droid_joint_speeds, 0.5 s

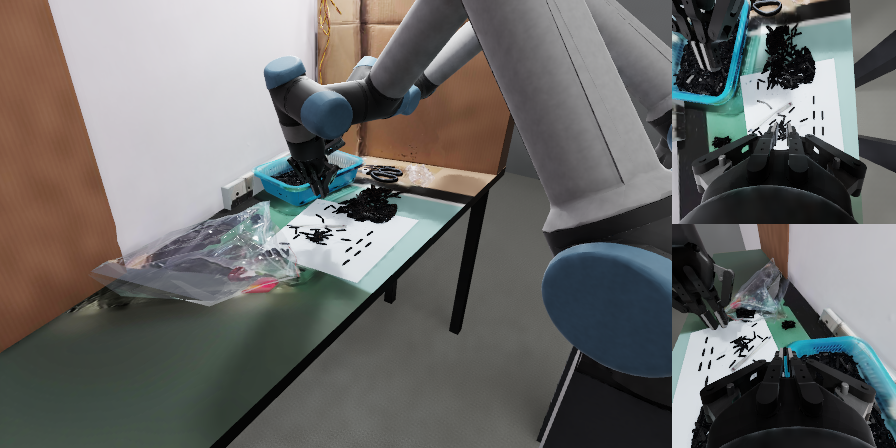R joints -179 -35 79 -147 -46 -70, 763 18 141, 15 70 -70, 97 -23 -2, 5. L joints -199 -49 98 -145 -108 70, 645 135 132, 0 -33 -94, -100 0 0, 15. Camera 87 813 549, 52 -69 -50, -80 -60 0

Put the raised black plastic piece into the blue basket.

[-0.02, 0.08, -0.07, -0.09, -0.07, 0.15, 1.00, -0.06, -0.01, 0.12, -0.06, 0.15, -0.04, 0.83]
